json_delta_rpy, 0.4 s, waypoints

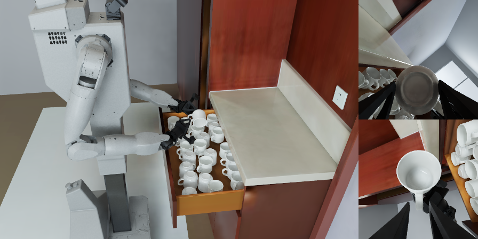R 444 -20 264, 70 71 5, -21 27 -94, 31. L 513 67 269, 52 -82 24, -62 -18 76, 66. Base. Camera 197 -1549 1342, 10 82 -56, 99 -13 0

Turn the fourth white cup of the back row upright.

{"right": {"position": {"x": 5.4, "y": 6.0, "z": -1.3}, "grip": 0.29}, "left": {"position": {"x": -0.1, "y": 0.0, "z": -0.1}, "grip": 0.28}}
